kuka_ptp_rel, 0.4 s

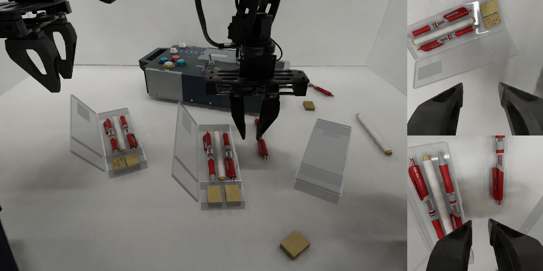R joints 43 16 32 -3 45 54, 242 -72 64, -3 -4 -100, -13 -99 5, 19. L joints -14 -13 42 1 59 72, 247 231 173, 1 0 -100, -100 -4 -1, 40. Camera -104 13 312, 81 0 -59, -1 -100 0

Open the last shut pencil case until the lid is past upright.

R: PTP_REL {A1 -6.79, A2 -5.76, A3 7.52, A4 -1.87, A5 -0.22, A6 3.76}
R: GRIP(68.0)
L: GRIP(39.4)
